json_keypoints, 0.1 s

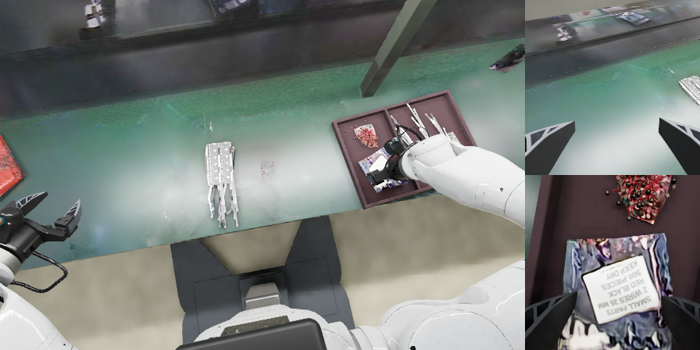R 330 -424 33, 19 6 -98, 29 -96 0, 77. L 359 412 235, 74 -30 -60, -39 -92 -1, 90. Camera 145 -25 958, 25 -4 -97, -18 -98 0
{"right": {"points": [306.9, -431.8, 150.6, 316.2, -378.1, 33.2, 344.3, -470.6, 33.0]}, "left": {"points": [269.7, 448.5, 307.0, 337.5, 361.7, 234.3, 379.9, 463.0, 236.0]}}

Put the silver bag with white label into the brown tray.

{"right": {"points": [307.6, -433.8, 143.9, 322.5, -399.9, 26.4, 338.6, -452.8, 26.3]}}
